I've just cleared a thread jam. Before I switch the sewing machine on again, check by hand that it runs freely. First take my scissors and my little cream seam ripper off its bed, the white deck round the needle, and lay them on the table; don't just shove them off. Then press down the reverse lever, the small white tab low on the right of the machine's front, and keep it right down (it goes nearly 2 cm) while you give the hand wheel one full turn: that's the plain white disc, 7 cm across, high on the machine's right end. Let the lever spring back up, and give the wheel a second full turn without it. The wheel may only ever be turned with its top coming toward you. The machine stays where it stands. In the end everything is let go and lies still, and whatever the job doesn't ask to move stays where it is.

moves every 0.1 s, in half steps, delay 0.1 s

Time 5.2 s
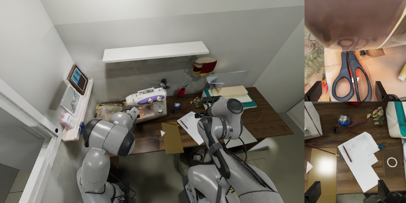C551 R579695376496590544600500508088e576645227 L447763424493580559599501510084e452634313

L506498506
L503500502
hold
hold
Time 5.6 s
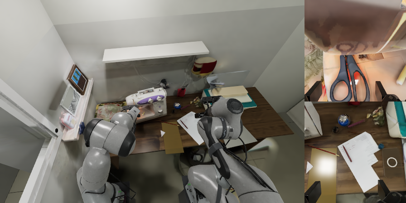C551 R579695376496590544600500508088e576645227 L448763425493580560599500511084e453635313

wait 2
L501508498500498500500
L499516497501496498500
L499526497
L499532497502496501500
L496530500
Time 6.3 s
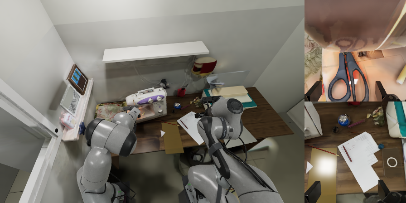C551 R579695376496590544600500508088e576645227 L449765424493579560599500513084e454636314

L494524501
L495516504
L497508505
L494502506498500499462
